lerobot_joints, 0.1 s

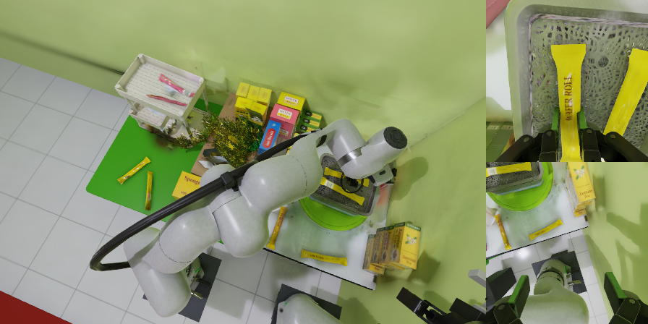R joints -14 -75 -10 -138 -9 79 -4, 149 -369 506, 25 -7 -97, -26 -96 0, 91. L joints -35 39 -12 -77 8 116 41, 531 -252 175, 1 0 -100, -100 -5 -1, 23. Camera 107 26 1134, 33 12 -93, 34 -94 0
{"right_j1.pos": -14.2, "right_j2.pos": -74.8, "right_j3.pos": -9.7, "right_j4.pos": -137.8, "right_j5.pos": -8.7, "right_j6.pos": 78.6, "right_j7.pos": -3.7, "right_grip.pos": 100, "left_j1.pos": -34.6, "left_j2.pos": 39.0, "left_j3.pos": -11.8, "left_j4.pos": -77.3, "left_j5.pos": 8.3, "left_j6.pos": 115.7, "left_j7.pos": 41.5, "left_grip.pos": 26}

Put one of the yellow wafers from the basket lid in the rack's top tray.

{"right_j1.pos": -14.2, "right_j2.pos": -74.8, "right_j3.pos": -9.7, "right_j4.pos": -137.8, "right_j5.pos": -8.7, "right_j6.pos": 78.7, "right_j7.pos": -3.7, "right_grip.pos": 100, "left_j1.pos": -34.5, "left_j2.pos": 38.5, "left_j3.pos": -11.9, "left_j4.pos": -75.7, "left_j5.pos": 8.1, "left_j6.pos": 113.5, "left_j7.pos": 41.8, "left_grip.pos": 26}
